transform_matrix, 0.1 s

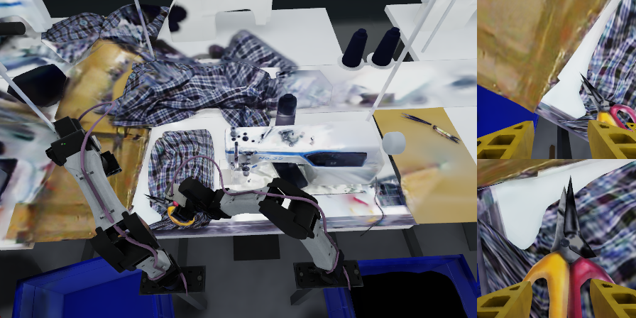R 235 246 65, 26 72 -64, 94 -34 1, 42. L 259 422 260, 28 17 -94, 51 -86 0, 40. Camera -174 21 976, 55 0 -84, -3 -100 -2
right matrix: 0.209 0.942 0.262 0.235 0.608 -0.335 0.720 0.246 0.766 0.009 -0.643 0.065; gripper: 0.042
left matrix: 0.815 0.507 0.281 0.259 0.478 -0.862 0.169 0.422 0.328 -0.004 -0.945 0.260; gripper: 0.040

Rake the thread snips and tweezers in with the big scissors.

right matrix: 0.218 0.943 0.251 0.234 0.621 -0.332 0.710 0.241 0.753 0.001 -0.658 0.046
left gripper: 0.039
